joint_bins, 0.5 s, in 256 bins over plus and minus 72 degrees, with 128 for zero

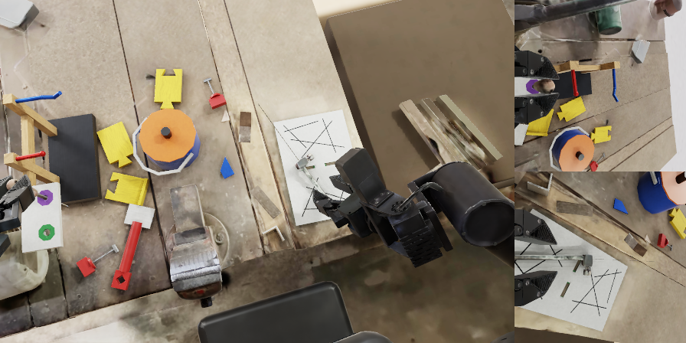R joints -3 -51 9 -141 -110 67 -65, 339 -162 65, 50 22 -84, 39 -92 0, 37. L joints -89 96 -71 -127 123 54 34, 443 343 236, 64 -13 -76, -20 -98 0, 19. Camera 206 16 890, 24 -6 -97, -26 -97 0

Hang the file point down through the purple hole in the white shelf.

128 128 128 128 128 128 128 86 131 129 124 126 122 122 125 1
